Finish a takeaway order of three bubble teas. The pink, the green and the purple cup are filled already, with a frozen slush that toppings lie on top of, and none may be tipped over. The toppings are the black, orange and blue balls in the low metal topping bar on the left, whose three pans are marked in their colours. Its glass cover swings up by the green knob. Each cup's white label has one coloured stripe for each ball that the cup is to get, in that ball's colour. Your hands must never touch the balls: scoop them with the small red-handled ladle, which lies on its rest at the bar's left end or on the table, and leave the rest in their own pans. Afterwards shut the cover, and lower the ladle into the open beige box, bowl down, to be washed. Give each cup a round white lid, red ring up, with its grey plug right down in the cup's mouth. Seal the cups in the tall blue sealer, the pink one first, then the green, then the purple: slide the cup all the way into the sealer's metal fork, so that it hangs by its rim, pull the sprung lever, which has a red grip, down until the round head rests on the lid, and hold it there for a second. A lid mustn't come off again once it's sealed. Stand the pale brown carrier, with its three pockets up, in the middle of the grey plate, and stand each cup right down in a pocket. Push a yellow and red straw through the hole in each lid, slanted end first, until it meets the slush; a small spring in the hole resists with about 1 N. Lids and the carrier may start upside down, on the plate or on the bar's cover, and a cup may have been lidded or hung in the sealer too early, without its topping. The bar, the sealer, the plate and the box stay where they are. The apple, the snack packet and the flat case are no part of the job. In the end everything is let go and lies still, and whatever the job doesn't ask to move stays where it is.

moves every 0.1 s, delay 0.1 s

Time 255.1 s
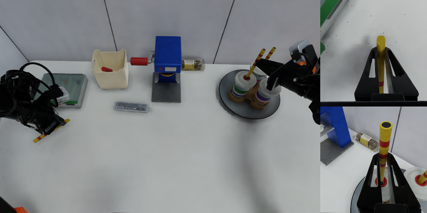C560 R574614358442524578580499560010 L421655326525594523565500424010

R502509501
R501508501
R501508500
R502508500
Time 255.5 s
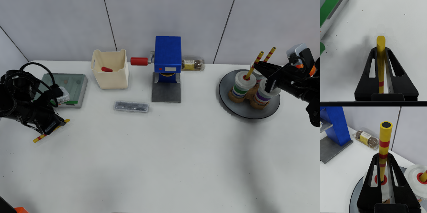C560 R574616358442524578580499560010 L421655326525594523565500424010

R502508500
R501509500
R501510500
R502510501
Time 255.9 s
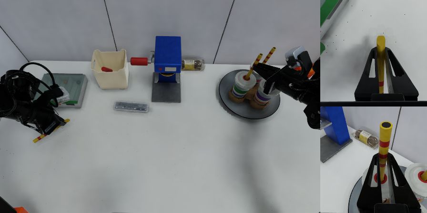C560 R574618358442523578580498560010 L421655326525594523565500424010

R502510501
R501511500
R501510500
R502510500
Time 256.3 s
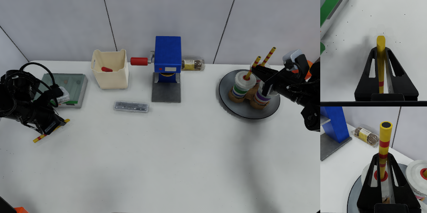C560 R574621358442523578580498560010 L421655326525594523565500424010

R502510500
R501510500
R501510500
R502510500
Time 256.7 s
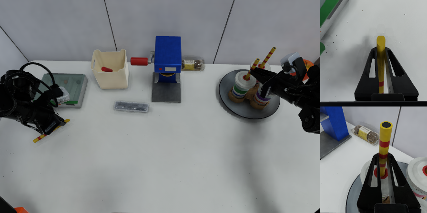C560 R574623358442523578580498560010 L421655326525594523565500424010

R502512500
R502511500
R502511500
R502511500497500500490
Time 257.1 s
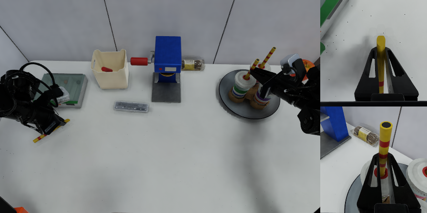C560 R573623358442521578580497560010 L421655326525594523565500424010

R502511500497500500490
R502511500496501500490
R500500500500500500490
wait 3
R500501500500500500515 L513495500495495497491
R500501500500500500515 L525490500491490493491
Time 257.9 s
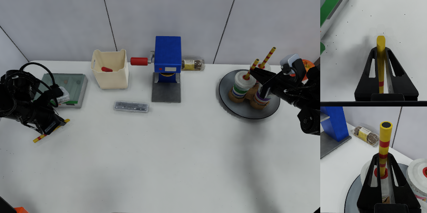C560 R573623358441521578579497561013 L422654326526594521569497428010

R500500500500500500511 L533488501490489492491
R500494500 L535489500488488492491
R505488495 L536489500488489492491
R510484489 L536489501489489492491
